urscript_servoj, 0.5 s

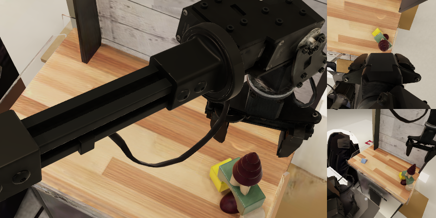R joints -28 -4 16 2 78 -39, 252 -124 187, 1 0 -100, 19 -98 0, 51. Camera 11 -144 601, 47 23 -85, 44 -90 0
servoj([-0.4815, -0.0731, 0.2756, 0.0273, 1.3534, -0.6829])
rq_move(3)

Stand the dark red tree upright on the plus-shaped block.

halt
